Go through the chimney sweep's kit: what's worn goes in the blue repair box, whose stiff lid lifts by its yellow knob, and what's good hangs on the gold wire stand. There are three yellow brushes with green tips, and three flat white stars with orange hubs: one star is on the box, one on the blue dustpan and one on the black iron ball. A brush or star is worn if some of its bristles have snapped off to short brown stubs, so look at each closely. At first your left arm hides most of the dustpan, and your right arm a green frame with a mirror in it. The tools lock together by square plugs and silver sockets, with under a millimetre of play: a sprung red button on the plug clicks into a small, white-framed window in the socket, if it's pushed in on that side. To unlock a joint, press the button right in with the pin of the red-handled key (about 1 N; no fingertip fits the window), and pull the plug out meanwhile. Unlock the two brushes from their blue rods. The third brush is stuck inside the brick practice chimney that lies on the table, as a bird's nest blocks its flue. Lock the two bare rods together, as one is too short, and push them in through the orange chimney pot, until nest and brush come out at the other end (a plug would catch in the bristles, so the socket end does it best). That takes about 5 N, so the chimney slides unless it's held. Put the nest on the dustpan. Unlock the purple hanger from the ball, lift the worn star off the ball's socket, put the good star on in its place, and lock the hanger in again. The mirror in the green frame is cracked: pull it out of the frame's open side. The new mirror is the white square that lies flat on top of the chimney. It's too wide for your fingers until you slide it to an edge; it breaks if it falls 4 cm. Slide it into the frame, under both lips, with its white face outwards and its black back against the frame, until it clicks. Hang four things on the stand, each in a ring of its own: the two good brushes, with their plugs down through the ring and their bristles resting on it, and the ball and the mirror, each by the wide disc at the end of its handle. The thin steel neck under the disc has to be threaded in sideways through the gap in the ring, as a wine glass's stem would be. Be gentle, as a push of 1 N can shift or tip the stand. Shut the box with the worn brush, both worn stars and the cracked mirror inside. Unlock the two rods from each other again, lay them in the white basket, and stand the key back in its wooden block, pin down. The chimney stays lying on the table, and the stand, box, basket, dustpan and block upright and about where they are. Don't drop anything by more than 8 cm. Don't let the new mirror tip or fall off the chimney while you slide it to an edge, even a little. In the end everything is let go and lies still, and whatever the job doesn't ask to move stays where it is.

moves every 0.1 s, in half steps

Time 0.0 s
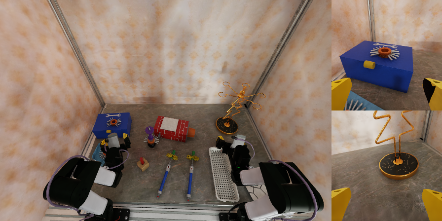C547 R585680364516524596597513481093 L422673365469509595595496532093

L494502515485500497500
L488502531470500490500
L483496547461502486493
L484498553454504481493
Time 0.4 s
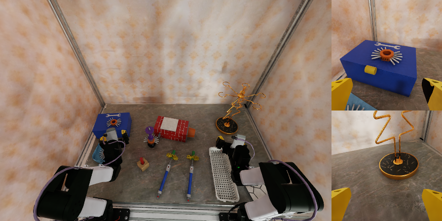C547 R585680364516524596597513481093 L419669370467518593594496534089

L489526546441506482493
L493542537437508481500
L494538532437508481494
L491536533438506480500
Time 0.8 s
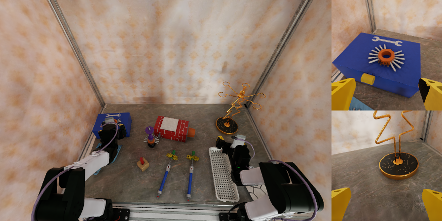C547 R585680364516524596597513481093 L416669379471542586594498533081

L491540533437506478494
L492538529437504478500
L491534526437504478495
L491530523437504478500
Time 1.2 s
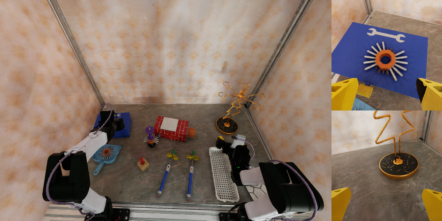C547 R585680364516524596597513481093 L413671388476565572595499532075

L490530520438502477495
L491530516438502477500
L493530510441502479494
L494528501444502482500
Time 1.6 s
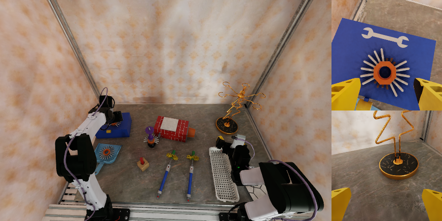C547 R585680364516524596597513481093 L410672396482582554595500532069

L497526490450502483500
L500522480462502487500
L501520478467502488500
L500516483470502490500
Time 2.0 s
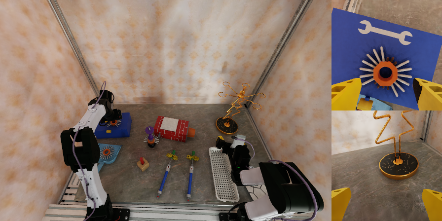C547 R585680364516524596597513481093 L410673397486590541595500532067

L497510498473502490500
L495512496473502490500
L495514494471502489500
L497516488473502490500
